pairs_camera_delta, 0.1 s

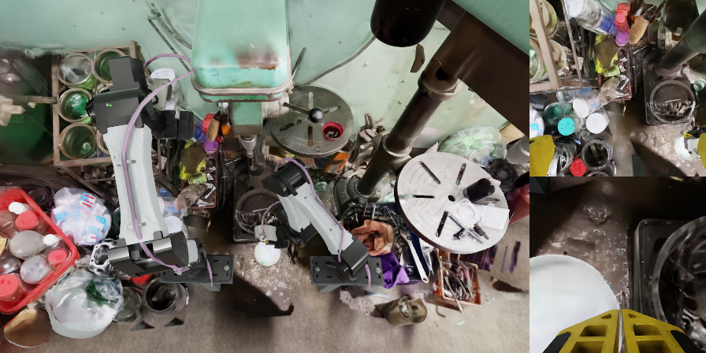R 7 242 1147, -61 35 71, -8 -92 38, 2. L -241 -121 717, -2 -6 100, 100 2 2, 94. Camera 1288, 1 -46 -89

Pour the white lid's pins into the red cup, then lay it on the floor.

R: position x=-12 y=+33 z=+18 rotation rx=-4.1 ry=-2.5 rz=+1.8 grip=-2 | L: position x=+0 y=+0 z=+0
